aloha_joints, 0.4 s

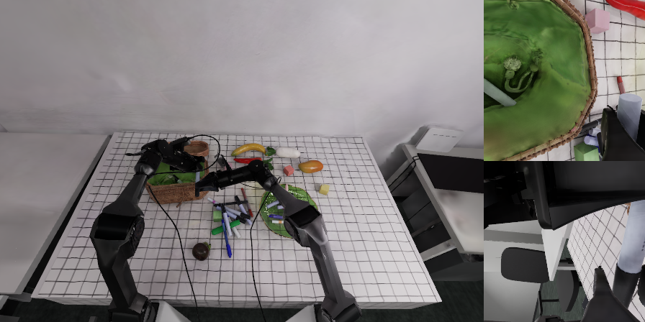R joints 28 139 -118 80 68 -23, 388 147 175, -18 95 -27, 24 -22 -95, 29. L joints -3 111 -101 -28 63 1, 465 165 184, 32 -44 -84, -4 -89 45, 15. Camera -65 10 894, 63 -2 -78, 1 -100 3
[-0.051, 1.934, -1.758, -0.483, 1.099, 0.012, 0.15, 0.480, 2.427, -2.068, 1.396, 1.190, -0.404, 0.29]

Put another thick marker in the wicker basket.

[-0.039, 1.983, -1.934, -0.279, 1.188, 0.175, 0.00, 0.380, 2.250, -1.886, 1.166, 1.213, -0.576, 0.30]
